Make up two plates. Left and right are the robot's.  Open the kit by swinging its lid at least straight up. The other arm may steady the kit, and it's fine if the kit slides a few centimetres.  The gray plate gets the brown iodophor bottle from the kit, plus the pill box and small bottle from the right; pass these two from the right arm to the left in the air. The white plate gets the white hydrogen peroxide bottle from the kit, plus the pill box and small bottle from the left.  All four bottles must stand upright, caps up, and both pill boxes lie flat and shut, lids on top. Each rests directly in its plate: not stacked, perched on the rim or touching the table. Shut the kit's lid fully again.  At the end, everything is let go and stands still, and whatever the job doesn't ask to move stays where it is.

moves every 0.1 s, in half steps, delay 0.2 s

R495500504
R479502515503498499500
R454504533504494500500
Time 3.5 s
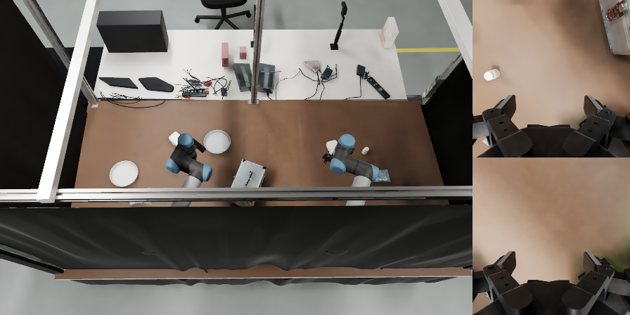C562 R640934467499600497575498434085 L442932468500600501575500434085

R420506554509490501500
R380510572511486502500
R339514582514482504500
R296518583515480507500
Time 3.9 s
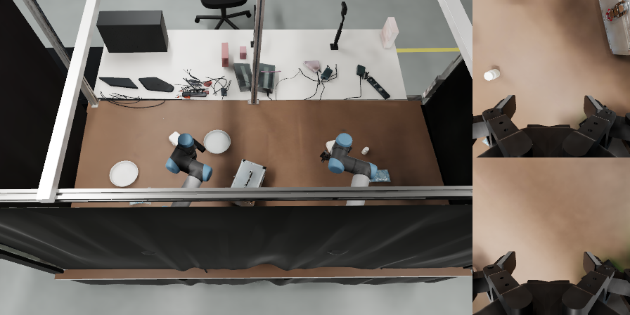C562 R634934471499600499577500436085 L442932468500600501575500434085

R253524576515476509500
R298520554512482507500
R270524537513480510500
R244528516513478513500
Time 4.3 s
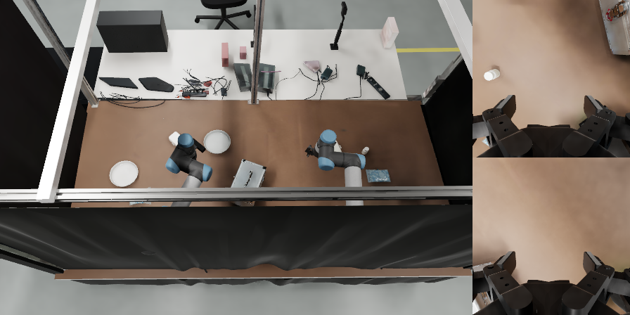C562 R610937482497600505582506443085 L442932468500600501575500434085

R292522506510482511500
R261526484508480514500
R240530457507478516500
R290526460503482514500
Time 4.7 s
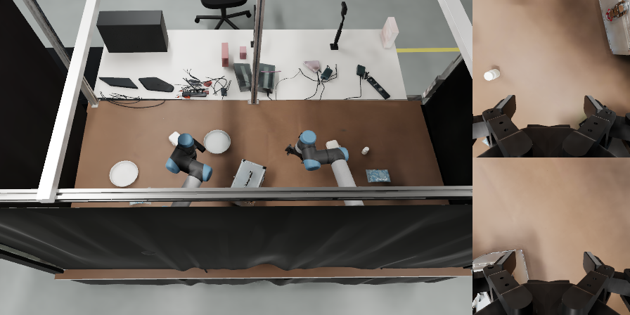C562 R583939484492599510586512450085 L442932468500600501575500434085

R270530435505482515500
R266532415502480515500
R261534395501480517500
R313528411501484514500
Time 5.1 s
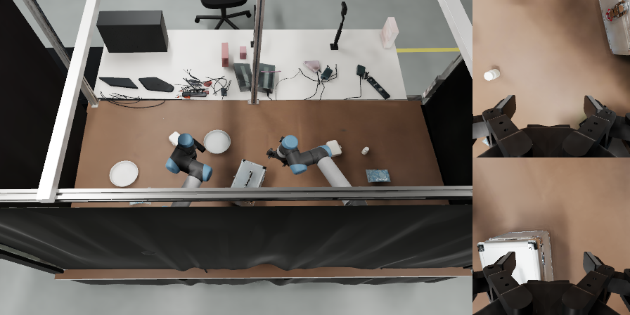C562 R555942479485598511589518458085 L442932468500600501575500434085

R332528406500486512500
R361524412498488511500
R392520427498490508500
R425514447499494506500
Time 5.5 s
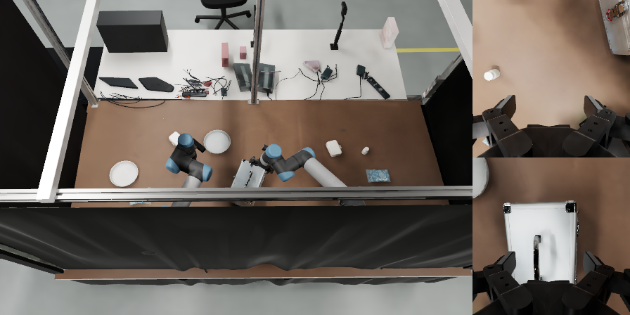C562 R532946468478597511590524464085 L442932468500600501575500434085

R454510467
R476506483
R487504490
R494504494
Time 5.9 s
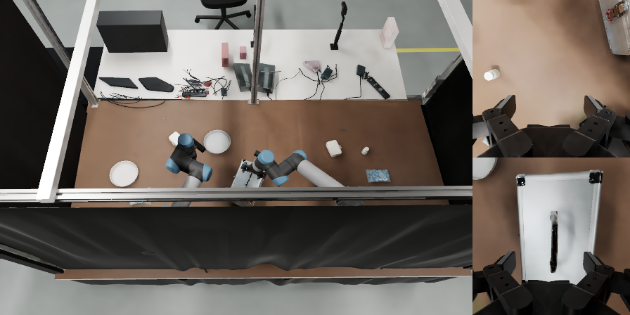C562 R523947462476597510590526466085 L442932468500600501575500434085

R498502496
hold
hold
hold
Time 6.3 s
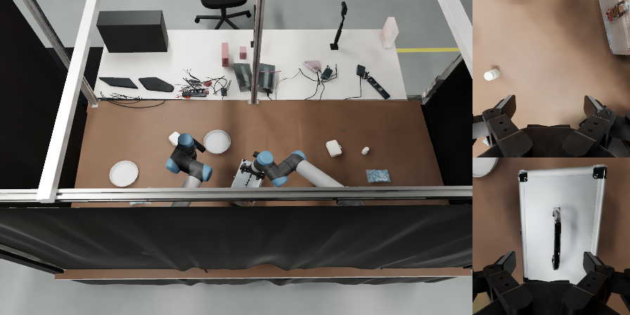C562 R522947461475596510590526466085 L442932468500600501575500434085

hold
R506508501501500503460
R510514504501500506460
R512520503503500507460
R514522504504500509490
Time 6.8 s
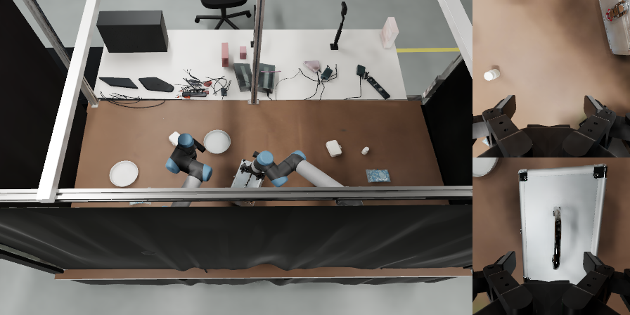C562 R522948461475596510590527466085 L442932468500600501575500434085

R516522505504500509467
R514520504504500509482
R514518504504502509493
R510516504503502507493
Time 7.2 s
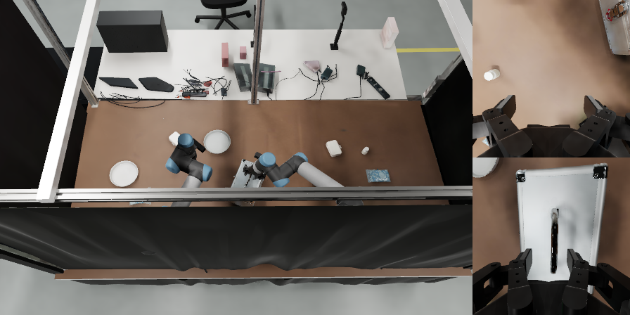C562 R524950461471595511589531467045 L442932468500600501575500434085

R508514502
R503514502
R502512501
R502512501
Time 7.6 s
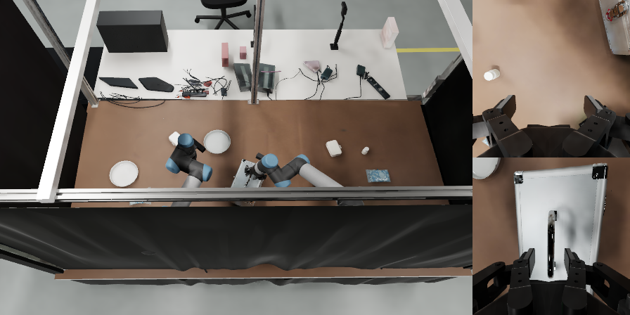C562 R524952462469594512588533466038 L442932468500600501575500434085

R501514503
R500514500
R500514500
R500512500
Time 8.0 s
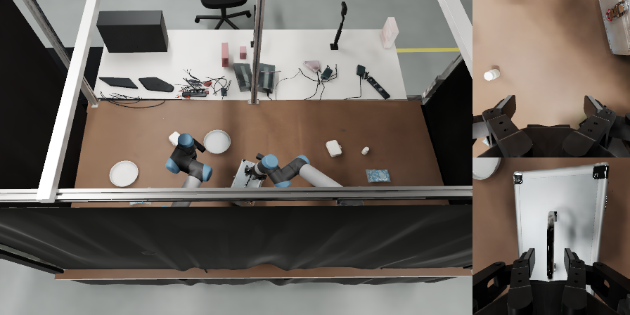C562 R524953462469594512588534467038 L442932468500600501575500434085

R500512500
R500512500
R500512500
R500512500
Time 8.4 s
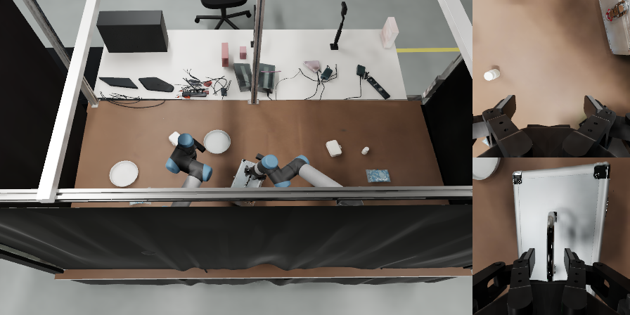C562 R524954462468594512588534466038 L442932468500600501575500434085

R500512500
R498512499
R499512497
R499512497
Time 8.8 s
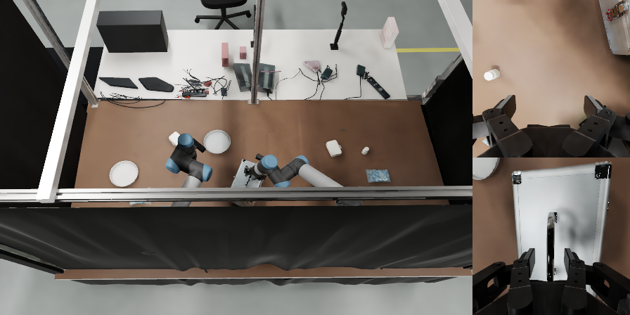C562 R524955463468594512588534466038 L442932468500600501575500434085

R501510498
R501508498
R501508498
R501506498
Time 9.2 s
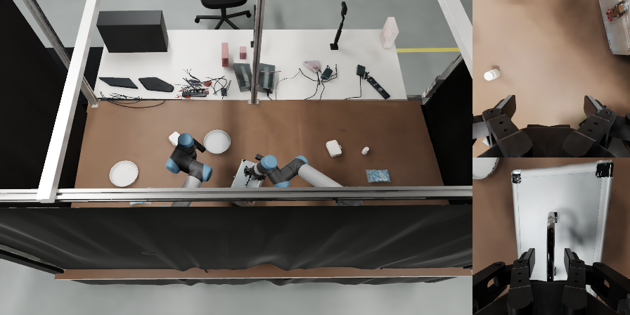C562 R523956463468594512588534466038 L442932468500600501575500434085

R503506499
R503506499
R504504498
R504504498
R504504498
R503504499
R503504499
R503504499
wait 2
R503502499498500499462
R501502498500500500462
R500500500500500500462
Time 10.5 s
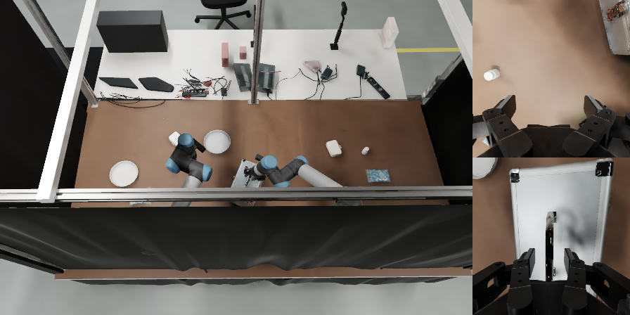C562 R523956462469594512588534466038 L442932468500600501575500434085

hold
R500500500500500500476
R500500500500500500490
R500500500500500500490
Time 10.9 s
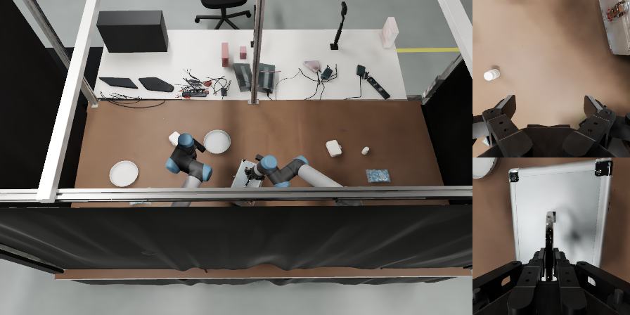C562 R523957462469594512588534466010 L442932468500600501575500434085

R500500500500500500490
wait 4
R506490499501500503490
R511482497501500506490
R524466491505500510490
R539452486507500516490
R543452484508500517490
R545456483507500516490
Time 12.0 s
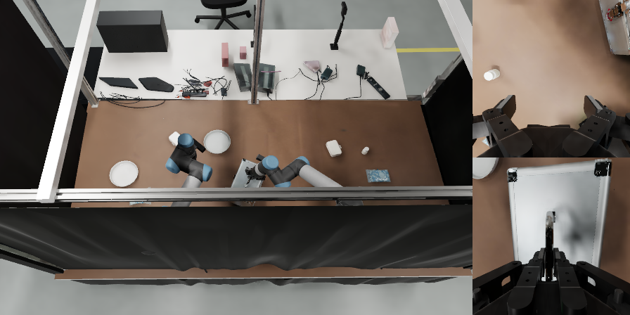C562 R525954462466593513587536467010 L442932468500600501575500434085

R544462485507500516490
R543466484505500515490
R533474488504500512490
R533478488504500512490
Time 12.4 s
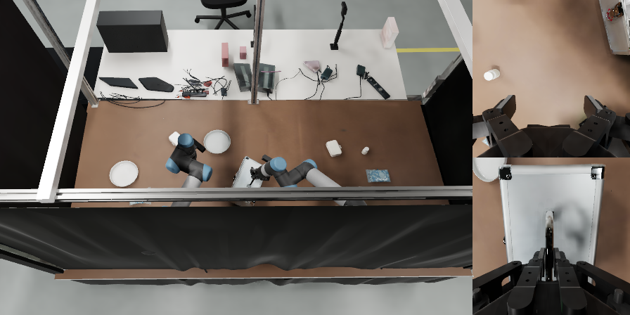C562 R530949459460590515584543468010 L442932468500600501575500434085

R535482489505500510490
R539482486504500512490
R542482486506500513490
R535486489505500510490
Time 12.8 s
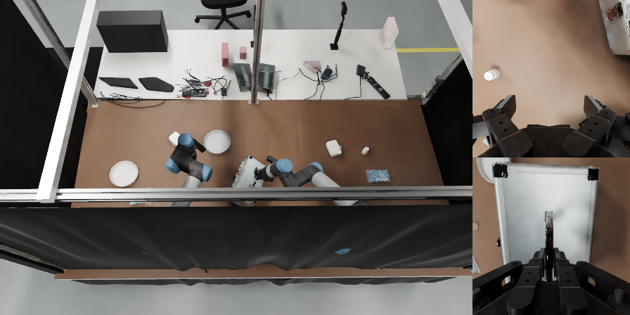C562 R535947458456588517582547468010 L442932468500600501575500434085

R535488489505500510490
R538490488505500510490
R541492487505500510490
R544494485504500512490
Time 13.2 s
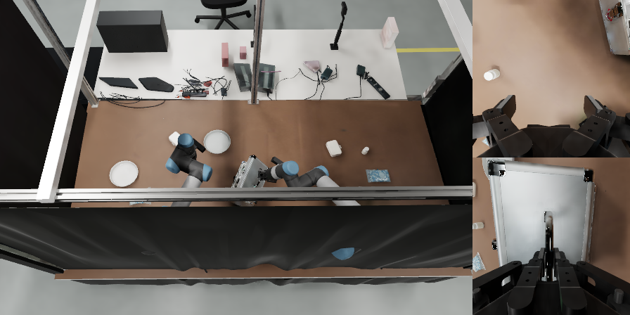C562 R539946456452586518580552469010 L442932468500600501575500434085

R536494487505500510490
R536498487505500510490
R538500488505500510490
R539502486504500512490
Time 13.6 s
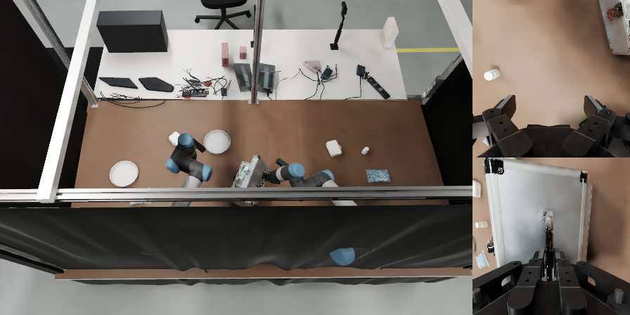C562 R544946454448583520578556470010 L442932468500600501575500434085

R542504486504500512490
R536504487505500510490
R535506489504500509490
R532506489504500509490
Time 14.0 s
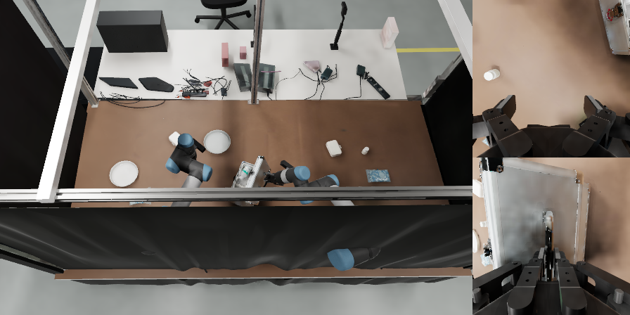C562 R548946453444580521575560472010 L442932468500600501575500434085

R530508490504500509490
R527508491505500508490
R524508491505500508490
R523506493503500507490
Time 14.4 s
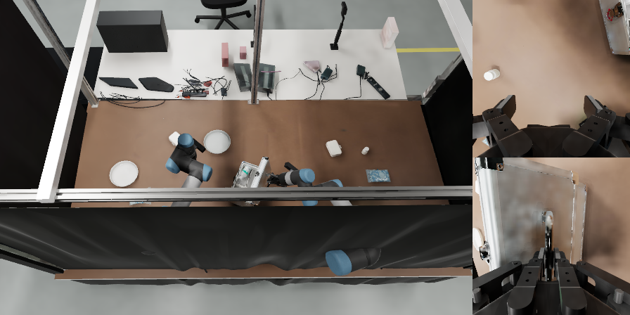C562 R552947451441578522573563472010 L442932468500600501575500434085

R520506494503500507490
R519506493501500506490
R515504495
R512502496502500504490
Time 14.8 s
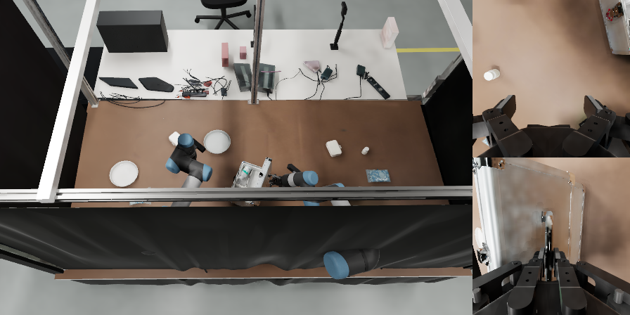C562 R555948450439576523571565473010 L442932468500600501575500434085

R512502496
R511502497502500504490
R511502497
R509502496
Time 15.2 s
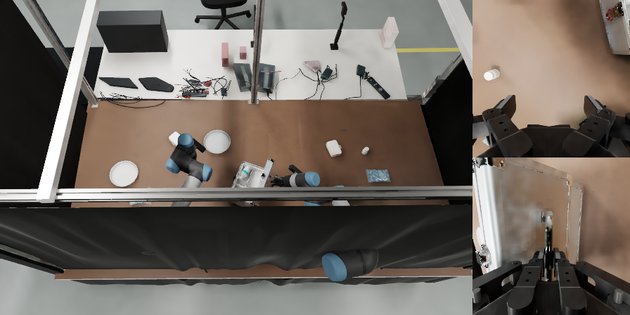C562 R556949450438575523570566473010 L442932468500600501575500434085

R508502498502500504490
R507502497
R507502497
R507500497
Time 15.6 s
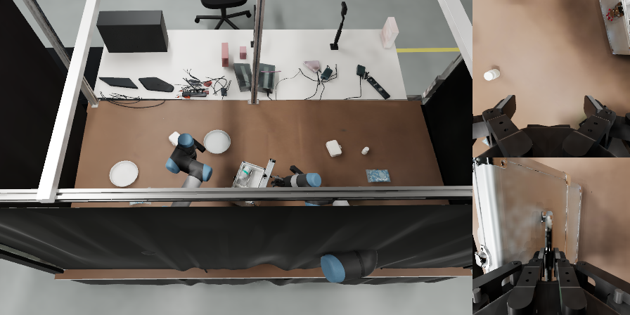C562 R557950449437574524569567474010 L442932468500600501575500434085

R507500497502500504490
R506500499
R506500499
R506500499
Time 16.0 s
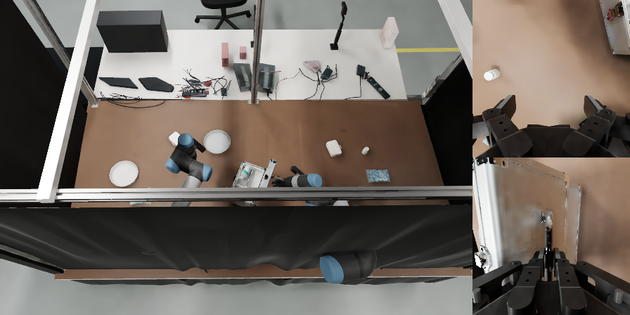C562 R558950449437574524569568474010 L442932468500600501575500434085

R506502499
R506502499501500503490
R506500499
R506500499
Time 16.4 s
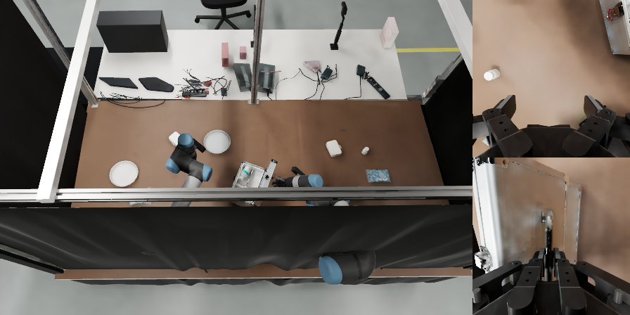C562 R559951449436573524568568474010 L442932468500600501575500434085

R504498500
R503498499
hold
hold
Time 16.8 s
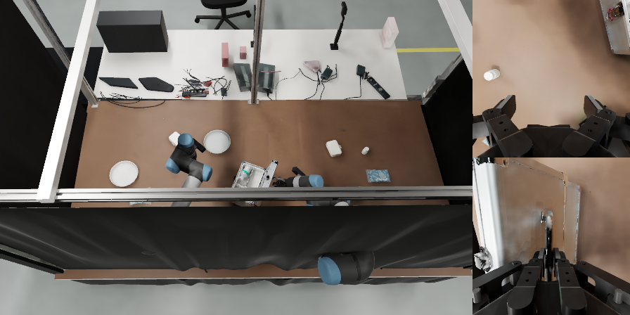C562 R559951449436573524568569474010 L442932468500600501575500434085

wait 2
L509506501500504500500
L536520506498518503500
L576540509496538507500
L623566510495560511500
L669590501493582515500
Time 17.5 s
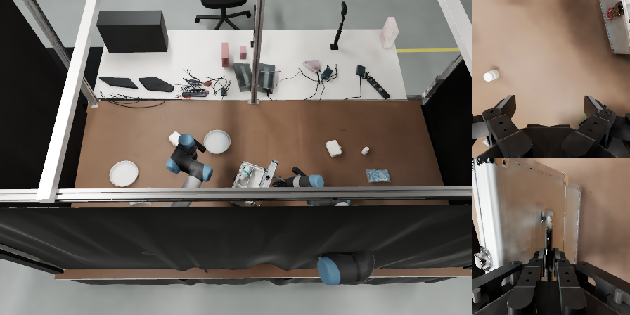C562 R559951448435572524568569474010 L444933468500600500572500431085

L707610484493600519500
L732626460492614521500
L684600461494592517500
L686606438496596518500
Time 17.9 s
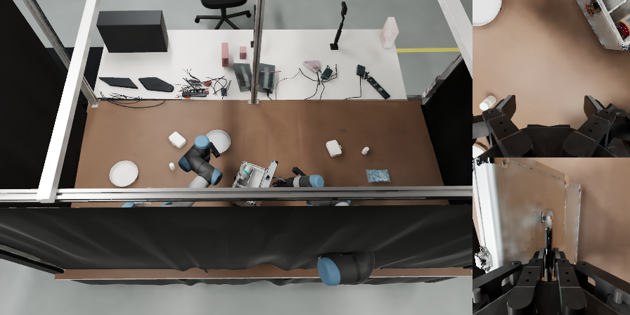C562 R559951448435572524568569474010 L464944469493600499544502410085

L680608418496598518500
L679612401497602520500
L667608389497600520500
L639594393498590518500
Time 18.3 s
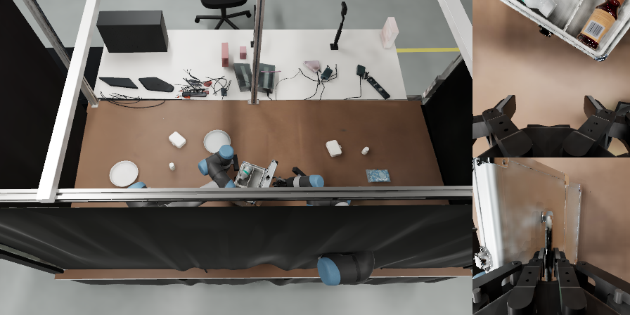C562 R559951448435572524568569474010 L487957461485599501505502400085

L603572413499568513500
L566548439499546509500
L536528464501526506500
L519516481501514503500
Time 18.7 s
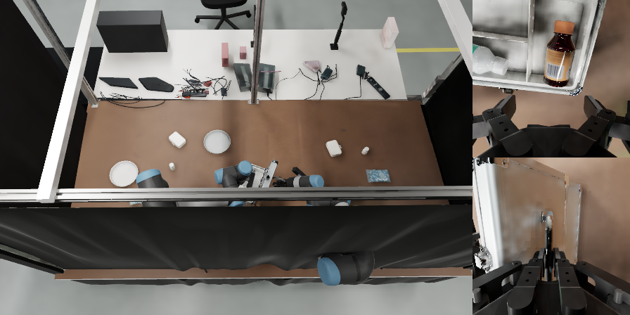C562 R559951448435572524568569474010 L503967449480598506470500405085

L508508491502508501500
L505504496
L504502498
hold
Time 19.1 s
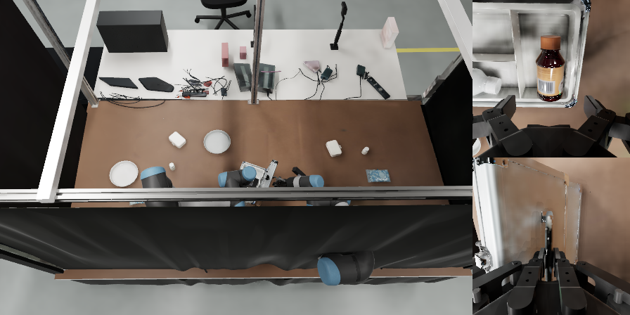C562 R559951448435572524568569474010 L505969447479597508465500406085

hold
hold
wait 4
L502508501491500504463
L504514500482500506463
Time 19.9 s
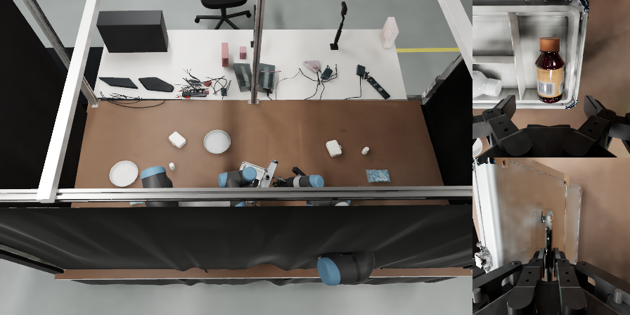C562 R559951449435572525568569474010 L506969447479597508464500407085

L506514501481500507463
L508516502479500508490
L508516502476500509473
L508516502476498509488
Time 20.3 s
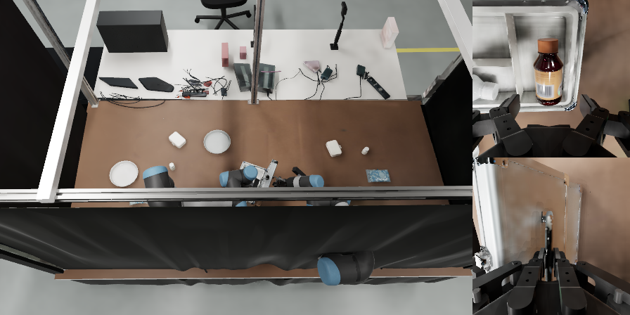C562 R559951449435572525568569474010 L506971447477597503464494407060

L508512502481498507500
L505512503488498504500
L503512502492498502500
L502512501
